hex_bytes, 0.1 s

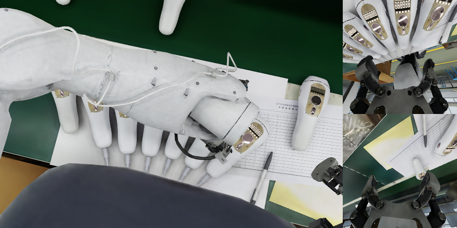R 358 834 -26, -3 99 13, -69 -12 72, 120. L 66 835 81, -4 100 -8, 81 -1 -59, 119. Camera 974, 0 99 16, 100 0 0

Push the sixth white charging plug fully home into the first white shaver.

8008008008008008000027E37517C97E97EF778000
